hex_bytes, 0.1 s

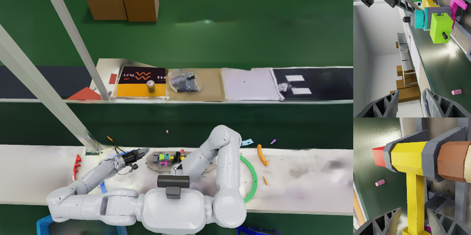R -41 1215 469, -16 72 67, -14 66 -74, 26. L -200 1158 505, 85 14 51, -17 99 1, 28. Camera 1317, -2 85 53, 100 2 0

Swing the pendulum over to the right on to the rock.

7FE7FE81A800800800B24800800800800800800AC8
